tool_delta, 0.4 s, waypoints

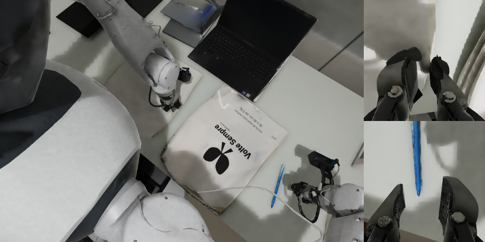R 387 757 2, -11 98 18, 91 17 -39, 37. L -33 792 312, 13 99 -9, 81 -16 -57, 9. Camera 843, 0 95 31, 100 0 0

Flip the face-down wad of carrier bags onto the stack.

R500500500500500500502 L506543362481500500491
